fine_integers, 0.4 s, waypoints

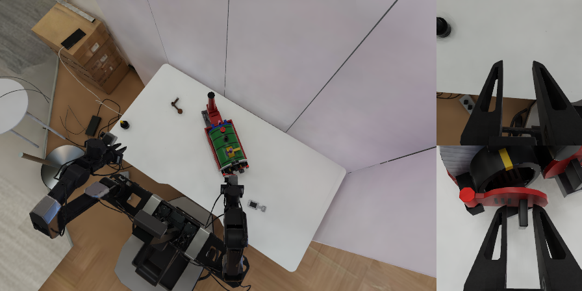R 341 -125 90, 69 41 -60, 51 -86 1, 22. L 181 342 268, 67 5 -74, 7 -100 -1, 26. Camera 165 -159 1323, 22 14 -97, 53 -85 0
34149,-12490,8961,-25255,-6978,-12640,2183,18080,34179,26788,-28988,-961,-11202,2602

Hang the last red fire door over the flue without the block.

35207,-12046,9131,-25255,-6965,-12681,2252,18070,34162,26786,-28993,-961,-11191,2724
